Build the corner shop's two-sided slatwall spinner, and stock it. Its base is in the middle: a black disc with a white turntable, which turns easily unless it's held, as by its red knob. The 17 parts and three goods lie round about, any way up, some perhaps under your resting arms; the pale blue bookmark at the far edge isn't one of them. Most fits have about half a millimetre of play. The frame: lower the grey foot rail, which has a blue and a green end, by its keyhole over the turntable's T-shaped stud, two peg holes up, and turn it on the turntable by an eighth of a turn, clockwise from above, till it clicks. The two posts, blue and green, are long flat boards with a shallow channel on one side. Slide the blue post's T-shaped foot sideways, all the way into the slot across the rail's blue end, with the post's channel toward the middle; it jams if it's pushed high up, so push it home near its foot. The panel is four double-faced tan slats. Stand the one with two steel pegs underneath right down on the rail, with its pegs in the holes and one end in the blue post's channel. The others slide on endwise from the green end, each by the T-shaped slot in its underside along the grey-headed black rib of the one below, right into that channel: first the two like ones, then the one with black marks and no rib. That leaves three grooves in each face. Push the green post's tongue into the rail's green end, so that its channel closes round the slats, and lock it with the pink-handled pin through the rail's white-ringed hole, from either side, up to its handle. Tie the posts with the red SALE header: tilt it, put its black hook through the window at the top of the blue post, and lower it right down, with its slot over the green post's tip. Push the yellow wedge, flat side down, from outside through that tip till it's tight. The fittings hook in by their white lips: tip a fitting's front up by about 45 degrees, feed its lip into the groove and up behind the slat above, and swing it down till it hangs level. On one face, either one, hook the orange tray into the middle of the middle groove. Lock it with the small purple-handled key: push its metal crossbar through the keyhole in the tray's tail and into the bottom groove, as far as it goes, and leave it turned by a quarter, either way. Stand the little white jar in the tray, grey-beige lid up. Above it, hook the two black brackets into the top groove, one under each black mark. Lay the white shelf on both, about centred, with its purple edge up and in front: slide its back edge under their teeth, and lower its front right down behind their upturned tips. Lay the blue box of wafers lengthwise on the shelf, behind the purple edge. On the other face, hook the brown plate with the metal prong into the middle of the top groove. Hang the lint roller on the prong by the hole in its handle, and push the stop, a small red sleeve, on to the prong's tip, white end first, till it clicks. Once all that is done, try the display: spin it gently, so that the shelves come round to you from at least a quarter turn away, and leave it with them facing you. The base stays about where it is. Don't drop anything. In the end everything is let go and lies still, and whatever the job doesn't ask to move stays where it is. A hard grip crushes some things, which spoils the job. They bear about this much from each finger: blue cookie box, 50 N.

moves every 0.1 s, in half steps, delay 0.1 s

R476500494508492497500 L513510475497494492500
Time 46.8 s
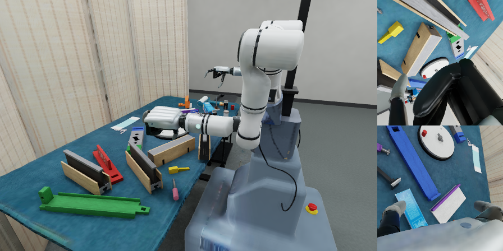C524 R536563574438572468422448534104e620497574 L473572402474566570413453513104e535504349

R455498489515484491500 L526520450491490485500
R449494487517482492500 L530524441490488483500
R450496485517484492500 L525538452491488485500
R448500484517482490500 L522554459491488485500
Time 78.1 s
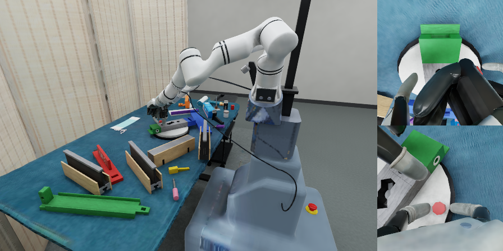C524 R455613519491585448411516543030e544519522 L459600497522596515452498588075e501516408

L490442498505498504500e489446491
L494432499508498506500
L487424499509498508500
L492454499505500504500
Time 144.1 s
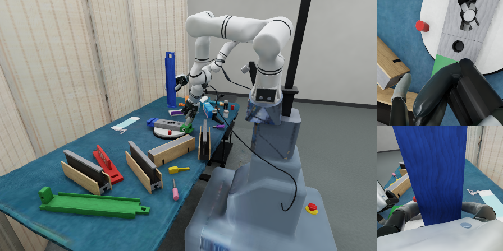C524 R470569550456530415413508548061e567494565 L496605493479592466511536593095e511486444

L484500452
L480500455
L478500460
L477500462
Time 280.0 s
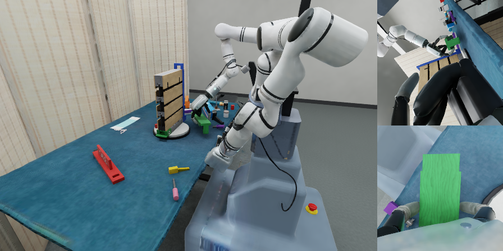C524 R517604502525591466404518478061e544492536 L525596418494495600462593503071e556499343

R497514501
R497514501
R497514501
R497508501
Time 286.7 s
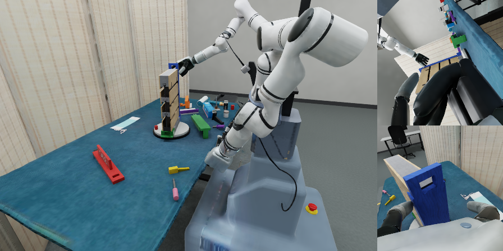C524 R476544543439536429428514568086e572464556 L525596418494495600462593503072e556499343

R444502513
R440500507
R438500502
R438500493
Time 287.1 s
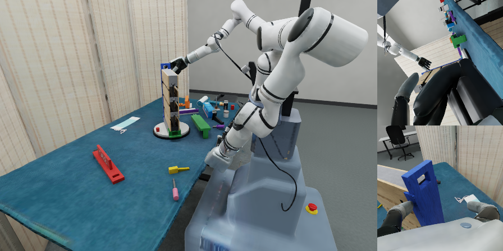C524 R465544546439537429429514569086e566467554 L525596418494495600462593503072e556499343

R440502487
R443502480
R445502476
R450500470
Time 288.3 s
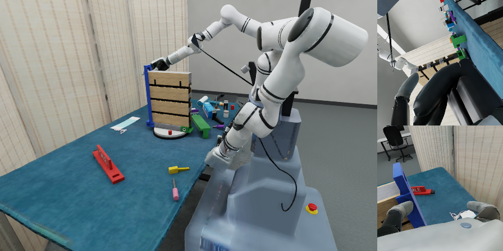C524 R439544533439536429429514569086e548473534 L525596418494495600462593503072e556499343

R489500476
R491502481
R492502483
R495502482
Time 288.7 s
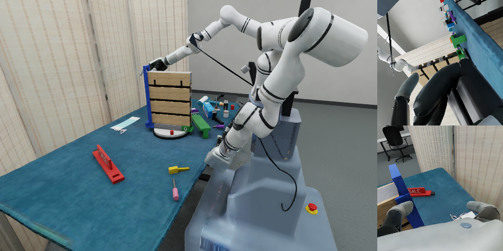C524 R437544530439536429429514569086e547474530 L525596418494495600462593503072e556499343

R496500485
R496500485
R494500484
R497500488
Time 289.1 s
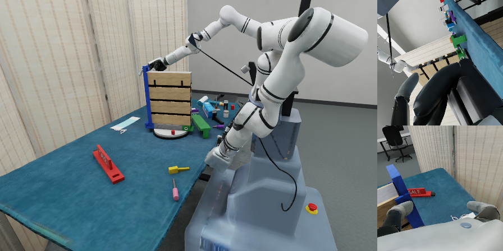C524 R436544528439536430429514569086e546474528 L525596418494495600462593503072e556499343

R499500493
hold
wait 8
R511502516504494500500
R521504533509490499500
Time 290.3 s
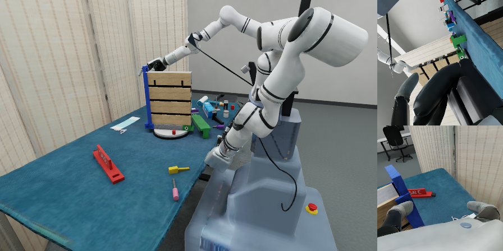C524 R436544527440537429428514568086e546474528 L525596418494495600462593503072e556499343

R540512539516484498500
R552520525523478497500
R559528515523476497500
R561530511520478498500
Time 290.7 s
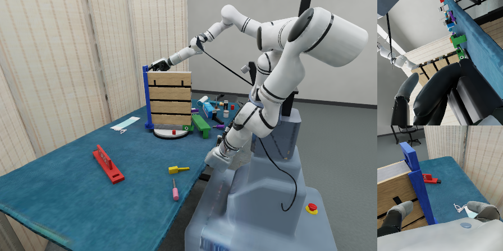C524 R445547532451547427419507558086e551474540 L525596418494495600462593503072e556499343

R549526512516484498500
R548526510516484498496
R555530509518482499500
R559534510516482498500
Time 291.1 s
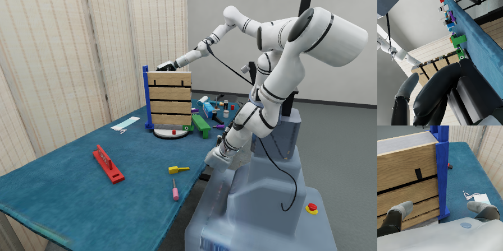C524 R456554533463558427412502547086e557475549 L525596418494495600462593503072e556499343

R557534509516482498500
R557534509518484499500
R558536507518484499500
R536522507511490500500
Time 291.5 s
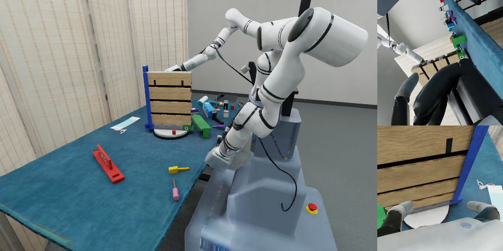C524 R468562533474567431406499535086e562477556 L525596418494495600462593503072e556499343

R536524507509490499500
R548530505513486499500
R559542506516484498500
R534524506511490500500
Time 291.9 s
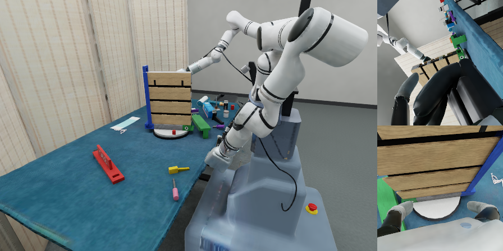C524 R478568534481573434403497525086e565479560 L525596418494495600462593503072e556499343

R535526504509490499500
R547536503513486499500
R561548505514484497500
R538528503509490499500
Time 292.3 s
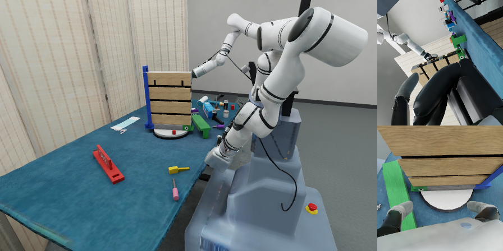C524 R487575534488579439401496515086e568482563 L525596418494495600462593503072e556499343

R534530502509492499496
R543538501513486499500
R558552501514484497500
R534530502509492499500
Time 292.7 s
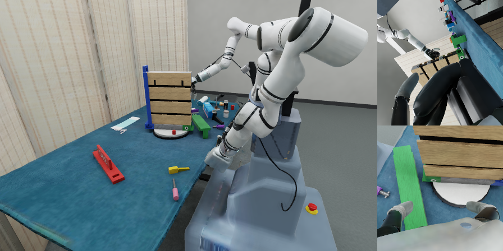C524 R495583534494584446400496506084e569485565 L525596418494495600462593503072e556499343

R533532499507492499500
R539542500513486499500
R549552502514486497500
R530532500507490499500
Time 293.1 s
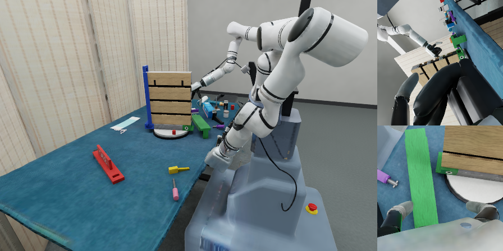C524 R504591534499588452400497497084e570490566 L525596418494495600462593503072e556499343

R521528502507492499500
R517530501509492499500
R518532499507494499500
R513524501504496500500e508522506
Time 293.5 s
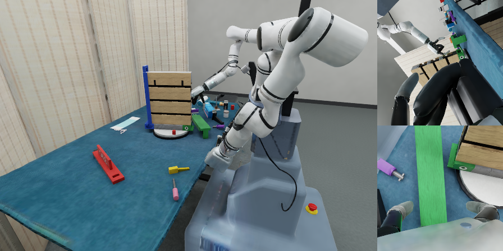C524 R508597533503590458400499490084e570494567 L525596418494495600462593503072e556499343

R510518502504496500500e508518506
R509514499
R509512499502496501500
R508512501504496502500
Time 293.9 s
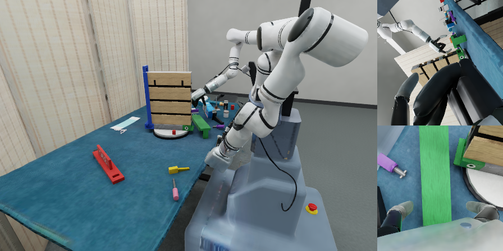C524 R510601533505592460401500487084e570498567 L525596418494495600462593503072e556499343

R507512503
R506512501503498499500
R506508502
hold
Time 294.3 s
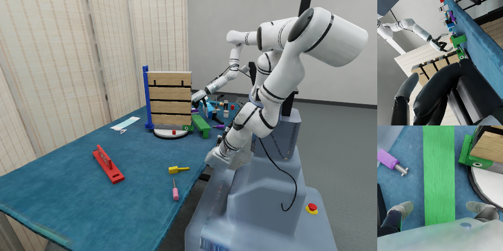C524 R512604533506592462401500485084e571499567 L525596418494495600462593503072e556499343

hold
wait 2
R501516494
R500530489
R505530489
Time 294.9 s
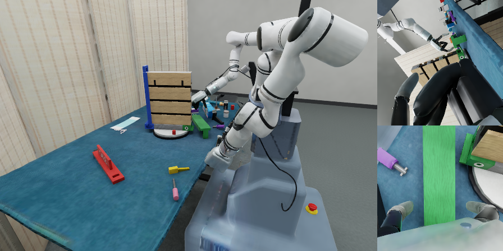C524 R512606532506592462401500485084e570501567 L525596418494495600462593503072e556499343

R502524494
R501520494
R502516496
R502514496
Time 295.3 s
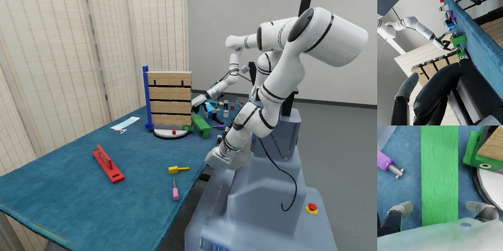C524 R512611530506592462401500485084e569506566 L525596418494495600462593503072e556499343

R500510500
R501510498
R501512498
R502514496
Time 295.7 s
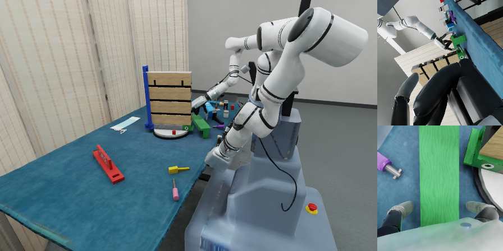C524 R512613529506592462401500485084e569509565 L525596418494495600462593503072e556499343

R500508500500500500460
R501502503500500500460
R501500503500500500460
R501500503500500500460
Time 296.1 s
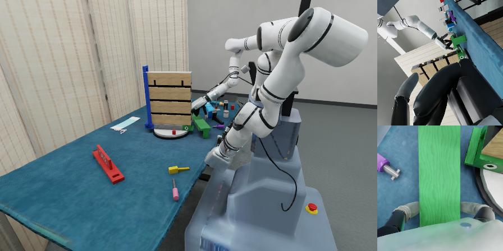C524 R512614529506592462401500485059e569510565 L525596418494495600462593503072e556499343

R501500503500500500460
hold
hold
hold
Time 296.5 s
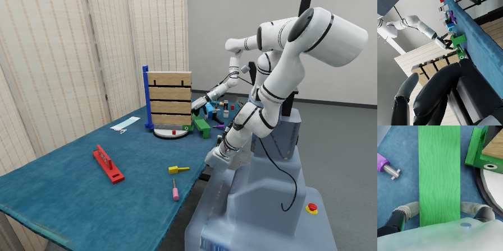C524 R512614529506592462401500484059e569509565 L525596418494495600462593503072e556499343

hold
R500478500
R500456500
R494442498
R494440498
R494464498
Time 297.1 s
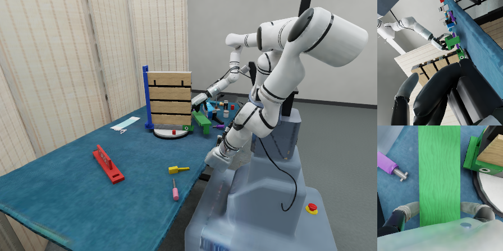C524 R513606529507592462401501485059e569503566 L525596418494495600462593503073e556499343

R494488498
R497498497
R497496497
R497496497
R497496497
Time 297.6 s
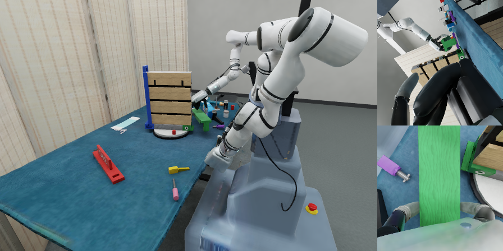C524 R513603529506592462401501485059e570500567 L525596418494495600462593503073e556499343

R496498498
R496498498
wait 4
R502476496510494511490
R506452492519486521490
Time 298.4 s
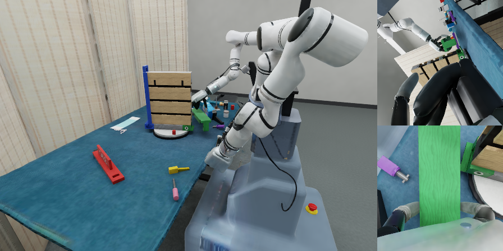C524 R513602529505593464401499483059e570499567 L525596418494495600462593503073e556499343

R509446484520484524490
R513452484521484522490
R516458478519484521490
R516462478520484524490
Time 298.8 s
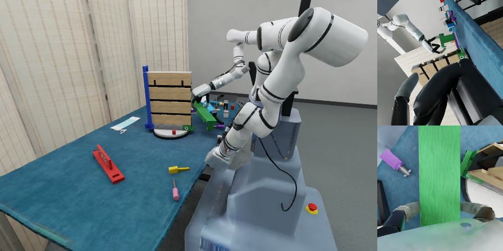C524 R514592526492598480406486470059e571498567 L525596418494495600462593503073e556499343

R517466477520484524490
R516470472518484523490
R516470472518484523490
R516472472519482521490
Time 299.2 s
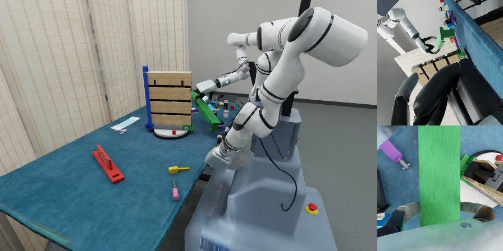C524 R516585522476597495414476455059e573502568 L525596418494495600462593503073e556499343

R516474472521482522490
R516476472520482524490
R516478472519484521490
R513480475521484522490
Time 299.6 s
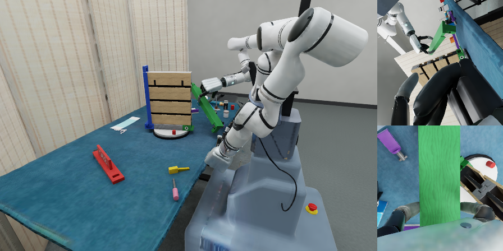C524 R519579516459591507426471440059e574508568 L525596418494495600462593503073e556499343

R512480472518482523490
R513482475518482523490
R512482477521482522490
R510482476521482522490
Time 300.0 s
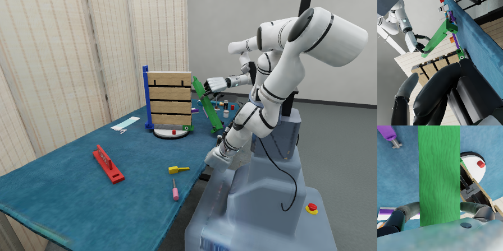C524 R521575511443581514440470426059e574512567 L525596418494495600462593503073e556499343

R508482475521482522490
R508484477521482522490
R508486477520482524490
R505486478522482525490
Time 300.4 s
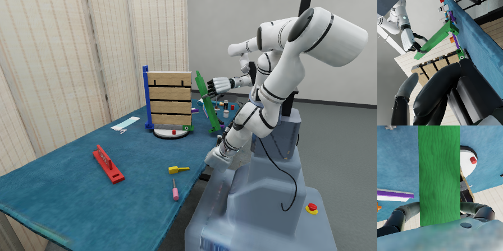C524 R522571507428567518455474415059e574514567 L525596418494495600462593503073e556499343

R504486480523482523490
R504486480523482523490
R502488479521480522490
R501490478521480522490
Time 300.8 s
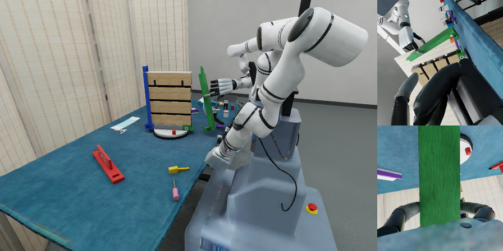C524 R523568503415549518470483406059e573515566 L525596418494495600462593503073e556499343

R499488482525482524490
R498488484523482523490
R491494490518484519490
R483500493515486515490
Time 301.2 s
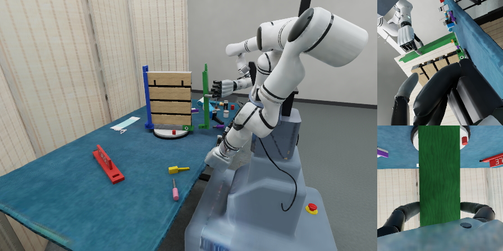C524 R522565500406532514484494401059e570514565 L525596418494495600462593503073e556499343

R482504497509492508490
R485504500
R487506501
R487506499
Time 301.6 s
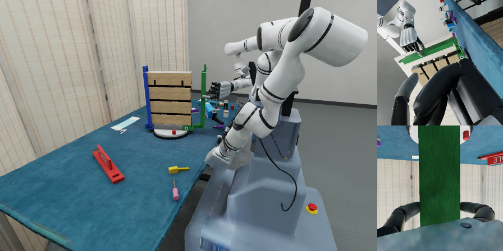C524 R518566500404527511489499401059e568513563 L525596418494495600462593503073e556499343

R487506499
R487506501
R493504501
hold
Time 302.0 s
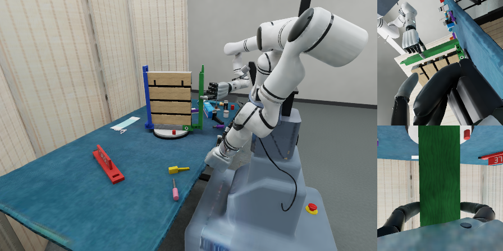C524 R516567500404526511489499401059e567513563 L525596418494495600462593503073e556499343

hold
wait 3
R504500502497500501490
R498500504
R492500503
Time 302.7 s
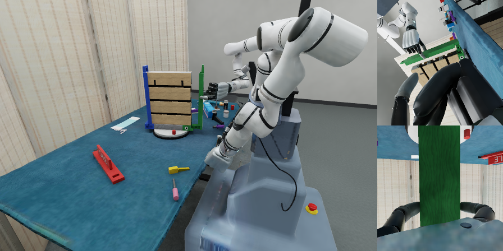C524 R516567500404526510489498401059e567513563 L525596418494495600462593503073e556499343

R488500502
R487500501
R491500501
hold
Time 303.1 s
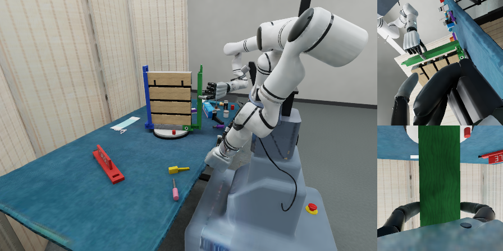C524 R514567501404526510489498401059e567513562 L525596418494495600462593503073e556499343

hold
hold
R493500501
R488500502
R486500503
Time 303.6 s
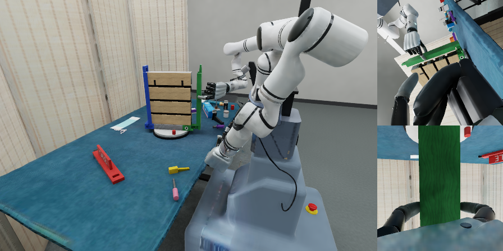C524 R513567501404526510489498401059e566513562 L525596418494495600462593503073e556499343

R486502503
R491502501
hold
hold
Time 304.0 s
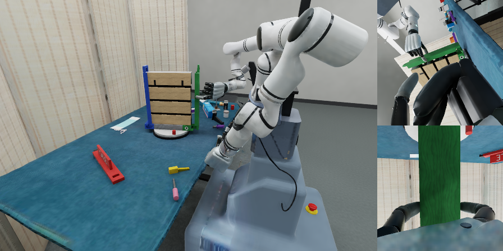C524 R511567501404526510489498401059e565513562 L525596418494495600462593503073e556499343

hold
R500500500500500500525
R500500500500500500525
R518510499500500500520
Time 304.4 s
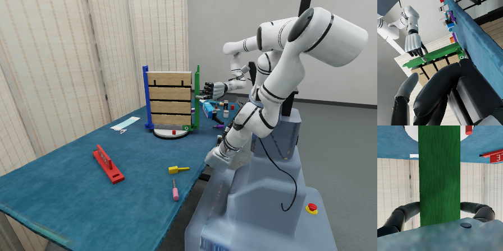C524 R510567501404526511489498401064e566513562 L525596418494495600462593503073e556499343

R537518496500500500506
R539524495
R532522496
R518524499499500497496
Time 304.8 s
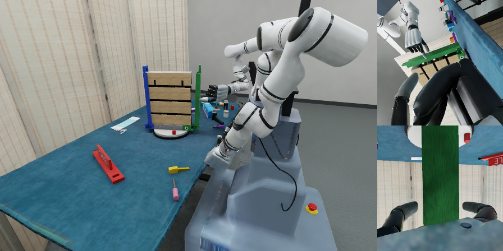C524 R516570500404526511488498401071e568517562 L525596418494495600462593503073e556499343

R506526501498500495500
R501528503498500495500
R499528502500500496500
R499528502500500496492
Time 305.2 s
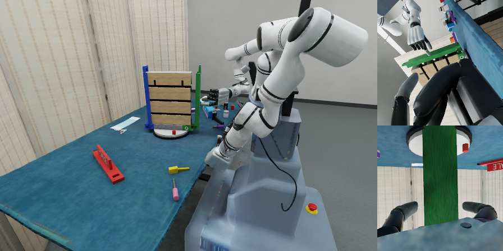C524 R517576500405529510489498401071e569521561 L525596418494495600462593503073e556499343

R499528502500500496492
R499530502500500496492
R499530502501500494500
R499528502501500494494
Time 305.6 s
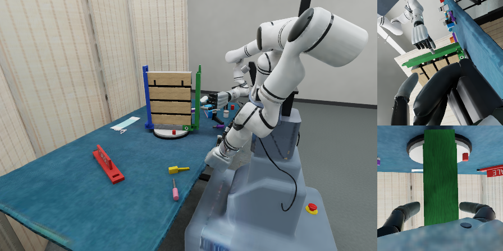C524 R517582500406532510489498401061e569524560 L525596418494495600462593503073e556499343

R499528502500500496495
R500530500500500496494
R502530501498500495500
R499528502498500495494
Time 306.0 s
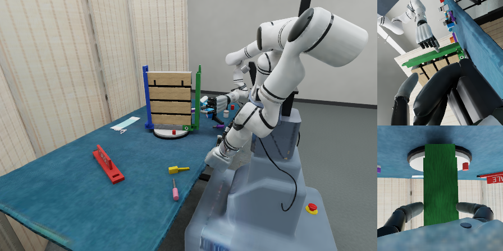C524 R516588500407536510489498401051e570527558 L525596418494495600462593503073e556499343

R499528502500500496495
R499528502500500496493
R501528503501500494495
R499528502500500496494
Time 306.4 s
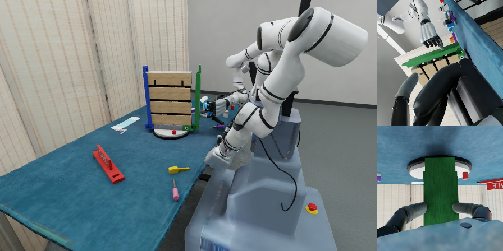C524 R516593500409539509489498401039e570531556 L525596418494495600462593503073e556499343

R499530502500500496500
R500528500500500496494
R499528502500500496495
R499530502500500496494
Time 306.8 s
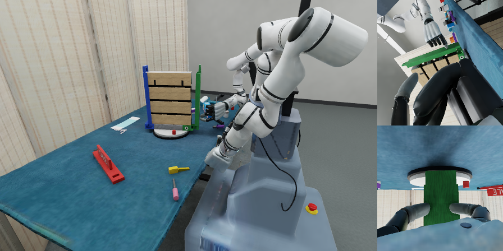C524 R515599500410543509489498401029e571534554 L525596418494495600462593503073e556499343

R499530502501500494500
R502528501501500494494
R502528501500500496495
R500530500500500496494
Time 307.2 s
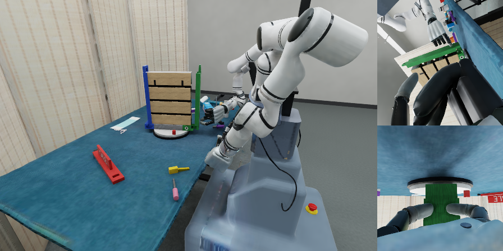C524 R515605501412546509489498401018e572537552 L525596418494495600462593503073e556499343

R499528502500500496500
R499528502500500496500
R500528500500500496500
R502516501
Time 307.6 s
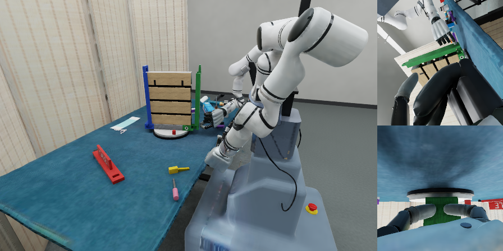C524 R514611501413549509489498401012e573541549 L525596418494495600462593503073e556499343

R502506501
R493500501
R482500501
R474498504
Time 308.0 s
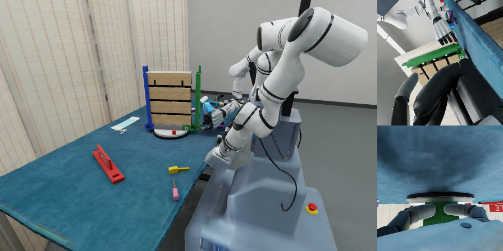C524 R513613501414550508489498401012e574543548 L525596418494495600462593503073e556499343

R472498503
R473498506
R476498505
R481498505
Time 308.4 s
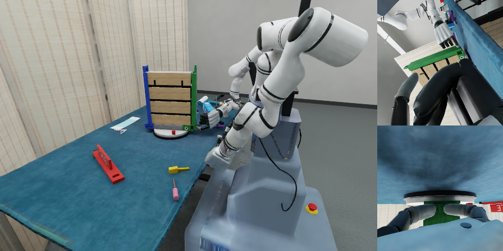C524 R509613501414550508489498401012e573543546 L525596418494495600462593503073e556499343

R483500504
R486500503e506504501
R487500501e506504501
R487500505
